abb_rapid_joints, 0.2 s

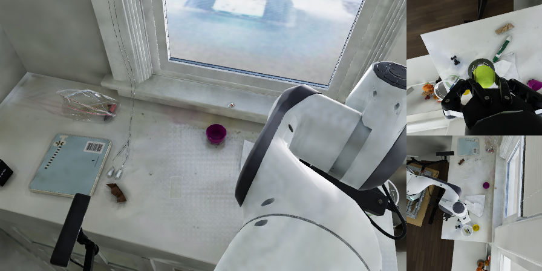R joints -13 -5 3 -117 0 114 -9, 533 -88 125, 0 1 -100, -1 100 1, 56. Camera 124 8 761, 54 25 -80, 44 -90 1
MoveAbsJ [-12.7,-4.5,3.1,-116.6,0.4,114.3,-9.4], vmax, fine, tool0;
g_MoveTo 55.7;

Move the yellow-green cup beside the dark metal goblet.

MoveAbsJ [-12.7,-3.8,3.1,-118.0,0.2,116.4,-9.3], vmax, fine, tool0;
g_MoveTo 15.2;
